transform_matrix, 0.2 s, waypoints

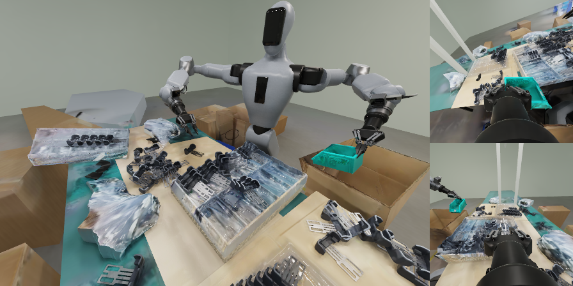R 517 -136 262, 32 85 -42, 93 -36 0, 28. L 269 467 240, 77 -13 -63, -35 -90 -24, 2. Camera 986 318 582, -70 -51 -50, -58 81 0
right matrix: 0.147 0.935 0.323 0.517 0.393 -0.355 0.848 -0.136 0.908 0.002 -0.420 0.262; gripper: 0.028
left matrix: 0.536 -0.354 0.766 0.269 -0.409 -0.903 -0.131 0.467 0.738 -0.243 -0.629 0.240; gripper: 0.002

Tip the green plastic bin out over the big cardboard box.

right matrix: 0.147 0.935 0.324 0.517 0.392 -0.355 0.849 -0.136 0.908 0.003 -0.418 0.262
left matrix: 0.519 -0.375 0.768 0.324 -0.354 -0.912 -0.206 0.417 0.778 -0.165 -0.606 0.240; gripper: 0.000
